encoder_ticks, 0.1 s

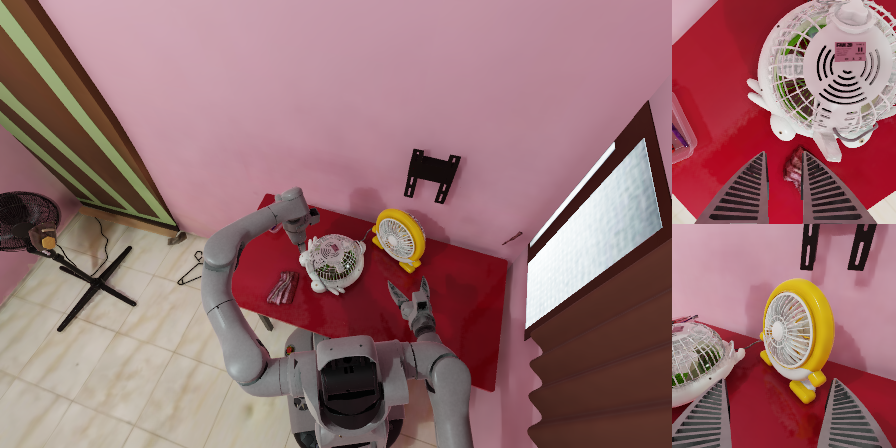R joints -144 3 10 -165 4 -25 6, 349 -264 175, 92 0 -40, 1 -100 3, 119. L joints -32 26 103 -86 -51 79 -46, 554 129 167, 6 3 -100, -91 -41 -7, 40. Camera -181 22 1410, 55 -4 -83, -11 -99 -3
410,2086,2158,166,2095,1766,2122,119,1682,2349,3223,1068,1465,2951,1530,40

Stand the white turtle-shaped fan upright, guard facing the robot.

410,2086,2158,166,2095,1766,2122,119,1595,2230,3321,1109,1442,2951,1422,43
